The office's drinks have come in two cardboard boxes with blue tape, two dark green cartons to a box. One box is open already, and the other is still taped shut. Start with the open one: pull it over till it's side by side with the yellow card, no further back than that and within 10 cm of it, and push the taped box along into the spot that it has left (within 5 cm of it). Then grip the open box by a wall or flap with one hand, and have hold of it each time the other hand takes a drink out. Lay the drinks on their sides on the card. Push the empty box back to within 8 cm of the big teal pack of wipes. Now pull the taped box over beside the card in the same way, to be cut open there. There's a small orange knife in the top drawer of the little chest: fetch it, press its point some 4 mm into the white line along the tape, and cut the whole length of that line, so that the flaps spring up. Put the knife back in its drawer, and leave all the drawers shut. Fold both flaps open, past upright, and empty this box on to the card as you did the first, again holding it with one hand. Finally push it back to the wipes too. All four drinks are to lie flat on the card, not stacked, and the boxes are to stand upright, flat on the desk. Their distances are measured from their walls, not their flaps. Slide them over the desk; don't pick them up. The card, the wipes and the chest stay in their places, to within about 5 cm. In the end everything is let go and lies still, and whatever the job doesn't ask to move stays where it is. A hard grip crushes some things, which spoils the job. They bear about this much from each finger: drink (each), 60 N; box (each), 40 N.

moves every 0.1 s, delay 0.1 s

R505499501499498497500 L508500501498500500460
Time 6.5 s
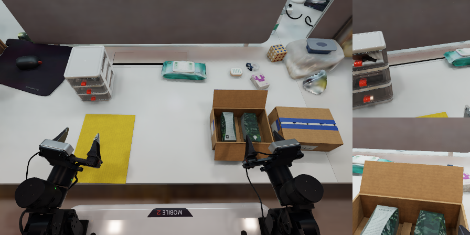C560 R567637314484505599599499516088 L431632313518497598598505482087

R511498503498497495500 L516501503496499500460
R516494504497493491500 L525500505494497500460
R518490505498489489500 L529498506493495501472
R515490504499488489500 L524494506495494500484
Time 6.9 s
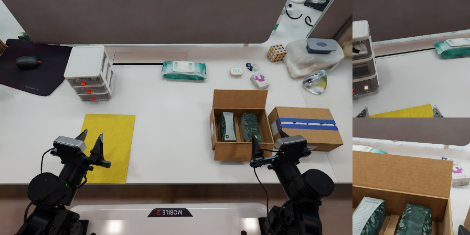C560 R576638316482513597598493520088 L443635315521508597598505479031

R513490503499488488500 L523493506495494499495
R517491504498488487500 L528494507494495498500
R518492504497489487500 L530495506494495498500
R518494504497489488500 L530495507493495498500
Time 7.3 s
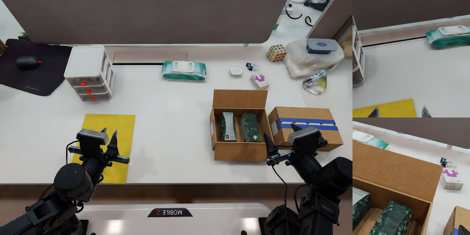C560 R583635318472520594593480531088 L455635317516518597598505482026

R520495504496489488500 L532496507492495498500
R519497503496490489500 L531499506492496498500
R518497502496489488500 L530502505492496499500
R519496503496489488500 L532501505492496499500
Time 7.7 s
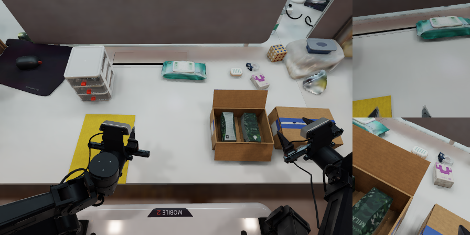C560 R593634321466531589585470543088 L468634319513528595599503486026

R517497502497490489500 L531501505492497500500
R517497502497490490500 L530503505491496500500
R519495502496489490500 L531503505491496500500
R518495502496490491500 L529504504491496500500
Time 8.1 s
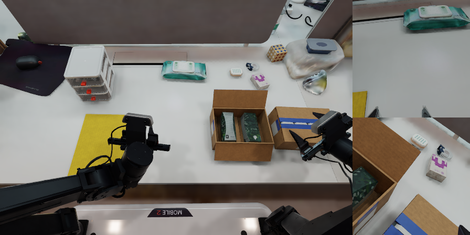C560 R602632323462541583574460554088 L481635322510539592599502488026

R517499501496491490500 L529506505491497501500
R518501502495491490500 L531507505491497501500
R518502502495491491500 L529508504492497501500
R518504502495491491500 L530509504492497501500
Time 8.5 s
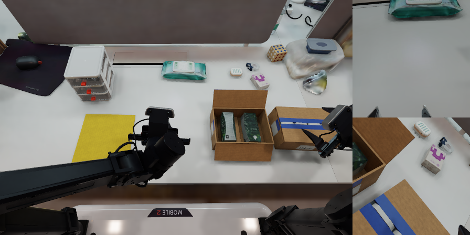C560 R611632325459551576561454564088 L494637324507549587600501491026

R518505502495491490500 L532510505491497501500
R517505501496492491500 L530509505491498500500
R517505501496492491500 L529510504491498501500
R519505502495492491500 L531509505491497501500
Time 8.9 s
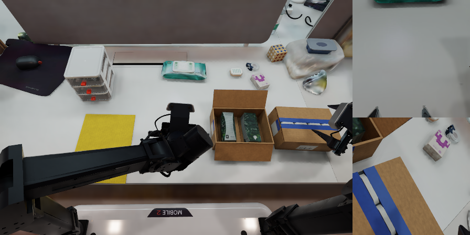C560 R619634327460561568547450573088 L507640327505558581600501494026

R517505502495492491500 L529510504492498501500
R517505502495492491500 L528510503492498501500
R518505502494491491500 L530509504491498502500
R516505502495492492500 L528510504491498502500
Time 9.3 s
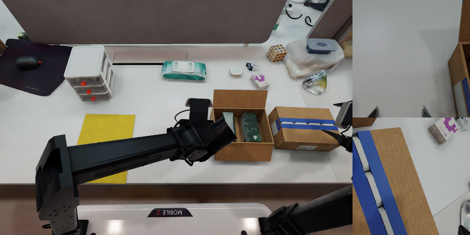C560 R628637329463570560532448580088 L521644330503566575600500496026

R516506501495492491500 L526513504492498502500
R517505501495492491500 L525513505493498502500
R515504502495492492500 L521513504494498502500
R507502500496495496500 L511508502496498502500
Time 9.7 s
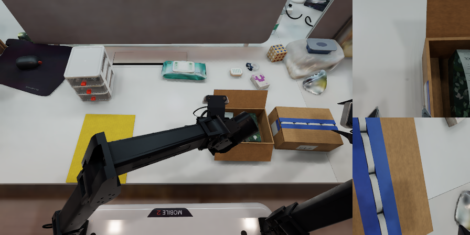C560 R637639331468578553516449585088 L532649332501572569600500498026

R506502499496495497500 L505505501497499502500
R509503500496495496500 L504504501
R509504500496495496500 L504504502
R507502500497496497500 L503504502499499501500
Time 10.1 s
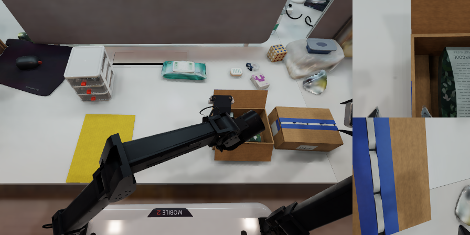C560 R641641332471583548507452587088 L535651333500574567600501498026

R504501500498497498500 L502502501
R501500499498498499500 L500501501
R501500499498498499500
R502500499498497499500 L497500500
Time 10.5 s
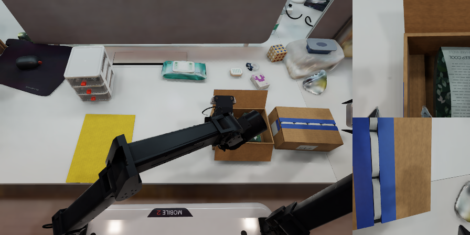C560 R644641333473585546502453588088 L536652333500575567600501499026

R503501499498497499500 L497499500
R501501499498497499500 L497499500
R498500498 L498499500
R497499498 L498498501
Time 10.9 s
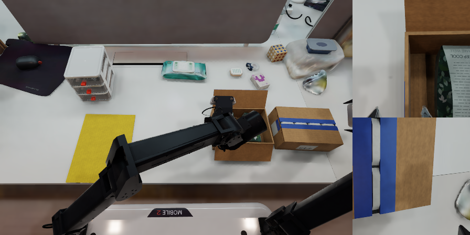C560 R646642333475586544498454589088 L536653333499575566600502499026

R496499498 L499498501
R496499498
R496499498
R496499498
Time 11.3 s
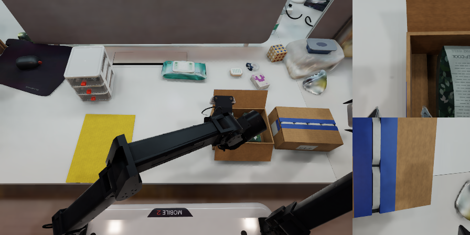C560 R646642333475587543498455589088 L536653333499575566600502499026

R497499499
R498499500
hold
hold
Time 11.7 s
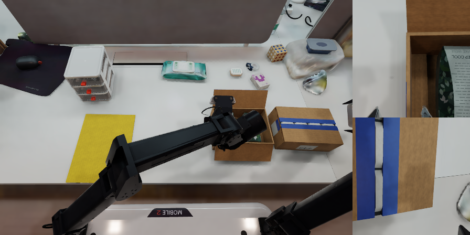C560 R645642333474587543498455589088 L536652333499575566600502499026

R505504499499501501500 L501509503
R511508499498502501500 L503519506
R520518497496503501500 L503524507499501500500
R526524495495503501500 L503525507
R521520494495502501500 L503519504
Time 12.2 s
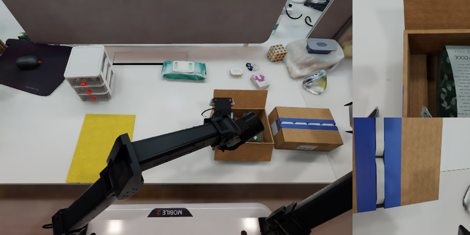C560 R652648333473587541502458591088 L536658335499575567600502500026

R513523496495501501500 L503519502
R508528499495501500500 L503522501
R506536501495501499500 L503518500499501500493
R504538501496500499500 L503511500499501500493
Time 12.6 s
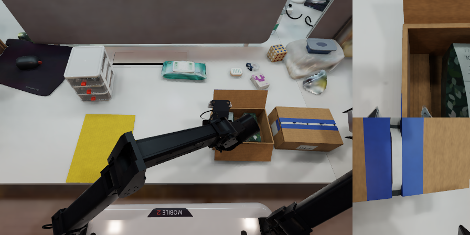C560 R655658332473589536503464593088 L536664336499575567600502500023

R503528502 L498505499499501500486
R503520501498501499500 L495503497499501500488
R503510500 L484500495499501500490
R502505499 L474498493500501500493
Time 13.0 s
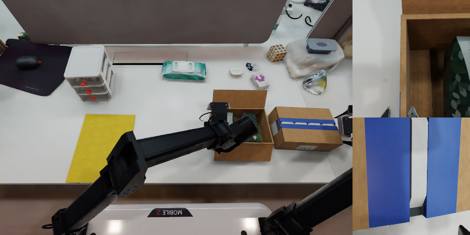C560 R655666333473590534502465594088 L534665335500575566600501499004

R501502499 L465498492500500501495
R500502499 L463498493
R500502499 L474498496
L474498496
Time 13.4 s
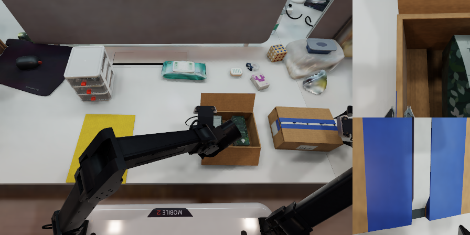C560 R656667333473590534503466594088 L522665331500576565600501499004

L468498494501501501514
L472497496501500501496
L473498496501500501494
L467501493
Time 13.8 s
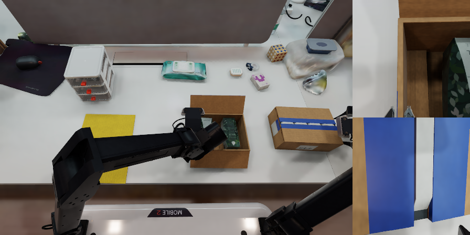C560 R656667333473590533503466594088 L512664329501575566600500498004

L471501495
L471501496
L467501494
L472501495
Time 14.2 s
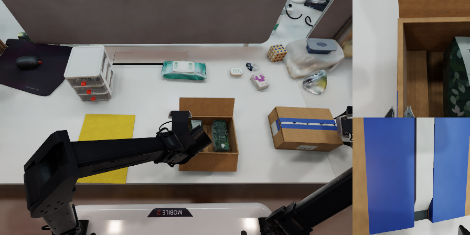C560 R656667333473590533503466594088 L500664325500575566600501499004

L472500495
L468500493
L472500494
L473500495
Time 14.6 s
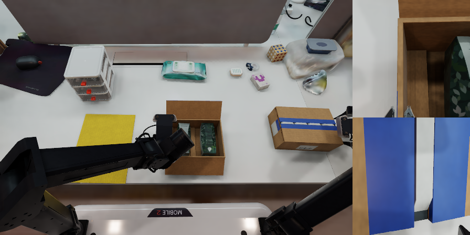C560 R656667333473590533503466594088 L489664322500576565600501499004

L471500494
L473500496
L478500497
L481499497
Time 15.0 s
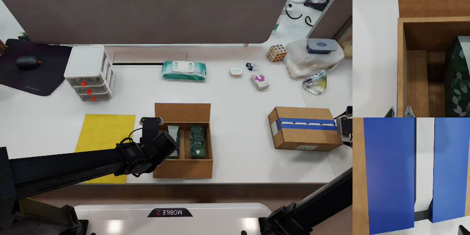C560 R656667333473590533503466594088 L480664320500576565600501499004

L482499497
L486499499
L489499500
L492499500
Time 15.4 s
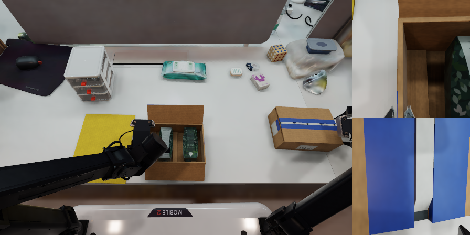C560 R656667333473590533503466594088 L474664318500576565600501499004

L493499501
L493499501
L492499501
L492499500
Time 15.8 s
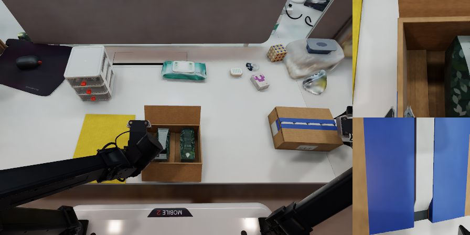C560 R656667333473590533503466594088 L471664317500576565600501499004

L494499501
L497499502
L498499502
L499499502
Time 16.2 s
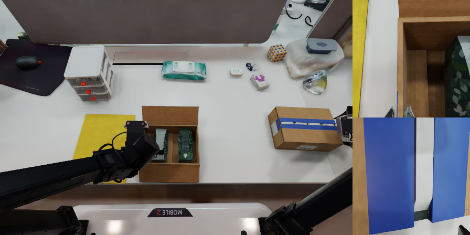C560 R656667333473590533503466594088 L470664317500576565600501499004

L499499502
L499499503
L499499503
L500499502
L500499502
L499499502
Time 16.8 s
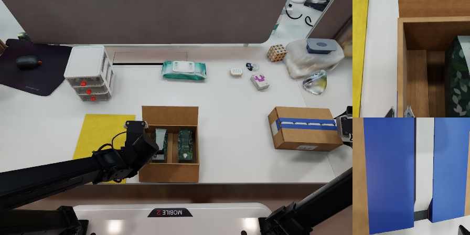C560 R656667333473590533503466594088 L470664317501576565600501498004

L499499502
hold
hold
R496500500
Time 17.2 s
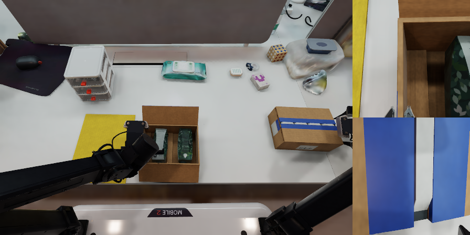C560 R656667333473590533503466594088 L470664317501576565600501498004

R492501501
R481501504
R473501508500498500500
R467500510500494500500
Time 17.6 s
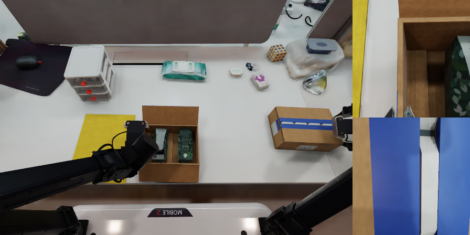C560 R650667333474591533502467594088 L470664317501576565600501498004

R461501511501491501500
R467501508500493503500
R466501506500495504500
R462501503501495503500
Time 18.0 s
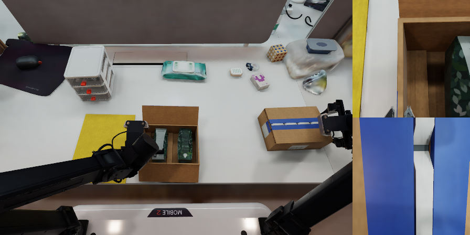C560 R640667336474591531494467594088 L470663317500575566600501498004

R468500502500496503500
R465500502500497504500
R462501499500499504500
R467501499500500504500
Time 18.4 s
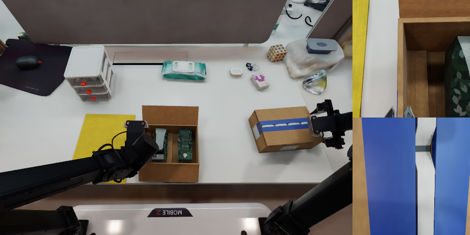C560 R629667335473591530491466594088 L470663317500575566600501498004

R465501500500500504500
R463501499500501503500
R468500500500500504500
R466501500500500505500
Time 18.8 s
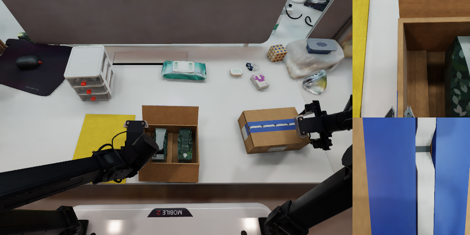C560 R617667335473591530491467594088 L470663317500575566600501498004

R462501498500501504500
R466500499500500504500
R465501500500500505500
R463502499500501504500
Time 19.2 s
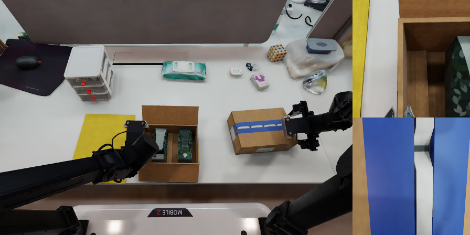C560 R608667334473591531492466594088 L470663317500575566600501498004

R467501499500500504500
R467501499500500505500
R468501499500501504500
R470500499500500504500
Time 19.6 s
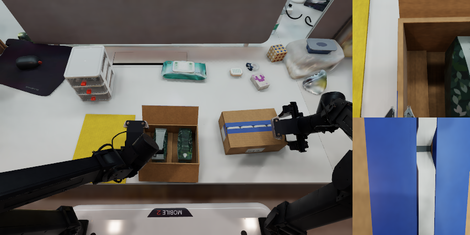C560 R597667333474591531493466594088 L470663317500575566600501498004

R476501499499500505500
R491498499499500504500
R498495500499500504500
R502481502497500506500
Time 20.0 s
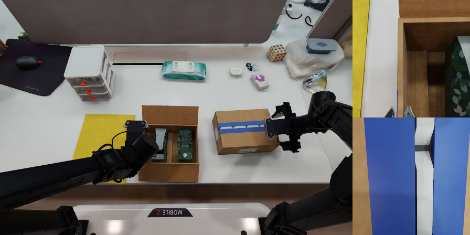C560 R593666332473591530494467594088 L470663317500575566600501498004

R503471503494500508500
R499466502491501510500
R492466500488501512500
R490472499489501511500
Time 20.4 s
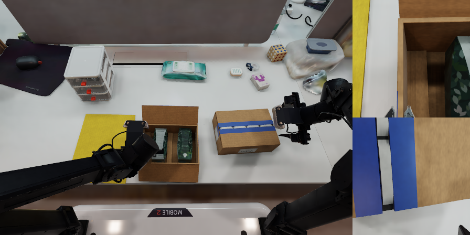C560 R595652335465591523498475597088 L470663317500575566600501498004

R481476500488502512500 L501500500500500500520
R473477502486503514500 L501500500500500500520
R478486501490502512500 L504502497498501498514
R474494501490503511493 L508501493496504497500
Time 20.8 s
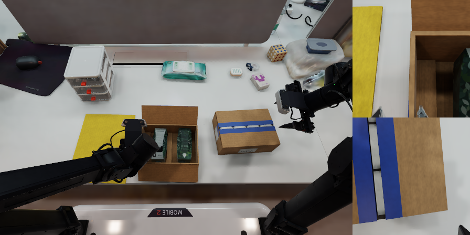C560 R588644336454588512502487599088 L468662319496572569600504502023

R467498504489503512493 L508496493496504497500
R465498506491502512486 L505493494497502498500
R465498506490503512486 L505487494496502499500
R463497507489503512486 L505482493495502499500
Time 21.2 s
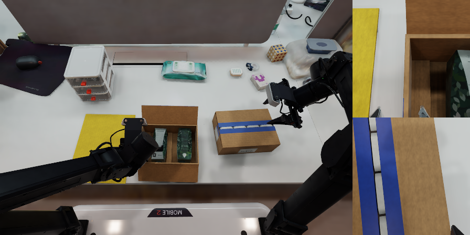C560 R577643338445584503505499600071 L469658318498573568600503501023

R464497506490503512486 L505482493495502499500
R464497506490503513486 L510488491491502499540
R463497507489503513486 L515491490487502500540
R465497506490503512486 L516493490486503500530
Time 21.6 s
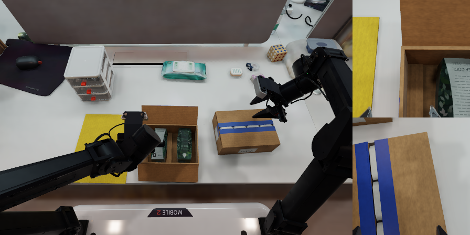C560 R564642340435576495507513599051 L472650318498577564600502501056

R464497506489503512487 L517496489484502500511
R463496507489504513492 L520497488482502500500
R465497507489503512500 L519498488483502500500
R464498506488503513500 L517501487482502500500
